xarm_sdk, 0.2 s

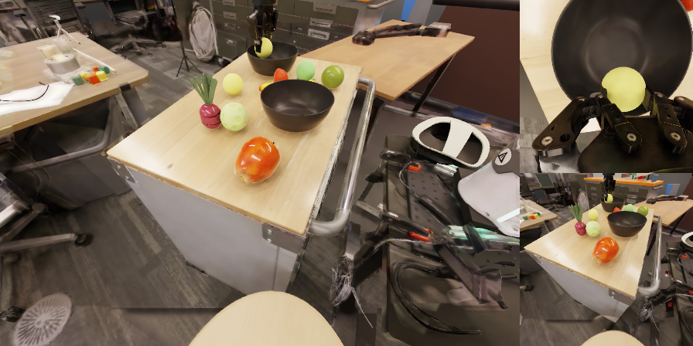R 682 -254 69, 0 1 -100, 18 98 1, 48. Camera 378 466 310, 27 -61 -75, -92 -40 -1
arm.set_servo_cartesian([682.1, -253.7, 69.2, 179.6, 0.1, 169.5])
arm.set_gripper_position(469)

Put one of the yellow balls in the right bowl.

arm.set_servo_cartesian([681.4, -254.7, 68.6, 179.9, -0.1, 169.5])
arm.set_gripper_position(85)
